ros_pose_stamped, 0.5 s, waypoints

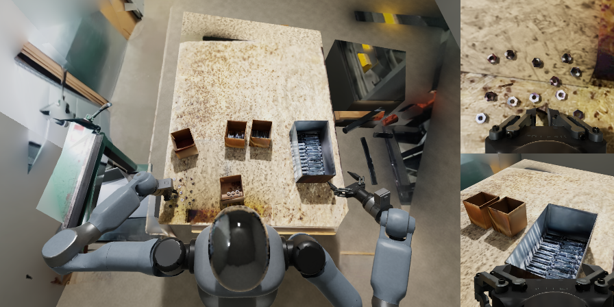R 301 -452 252, 74 32 -59, 39 -92 -1, 103. L 297 309 12, 3 -24 -97, -99 -10 -1, 17. Camera 12 10 1281, 38 0 -93, -3 -100 -2
right_pose: {position: {x: 0.3009, y: -0.4524, z: 0.2525}, orientation: {x: -0.873, y: -0.177, z: -0.445, w: 0.094}}
right_gripper: {position: 0.1032}
left_pose: {position: {x: 0.2971, y: 0.3095, z: 0.0119}, orientation: {x: 0.737, y: -0.664, z: 0.094, w: 0.080}}
left_gripper: {position: 0.0174}

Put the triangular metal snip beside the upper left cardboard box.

left_pose: {position: {x: 0.2937, y: 0.3092, z: 0.0343}, orientation: {x: 0.736, y: -0.666, z: 0.094, w: 0.083}}
left_gripper: {position: 0.0128}
